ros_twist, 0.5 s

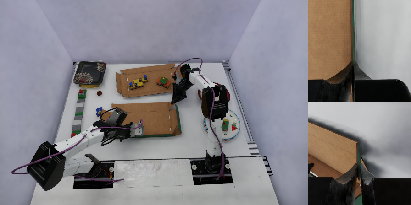R 386 -134 47, -4 50 -86, 3 -86 -50, 4. L 169 109 46, 9 -63 -77, -99 -2 -10, 2. Camera -158 4 953, 51 -2 -86, -3 -100 1

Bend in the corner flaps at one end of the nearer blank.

right_twist: {linear: {x: -0.011, y: 0.001, z: 0.031}, angular: {x: -0.01, y: -0.10, z: -0.05}}
right_gripper: {position: 0.000}
left_twist: {linear: {x: -0.002, y: 0.000, z: -0.004}, angular: {x: 0.00, y: 0.00, z: 0.00}}
left_gripper: {position: 0.000}
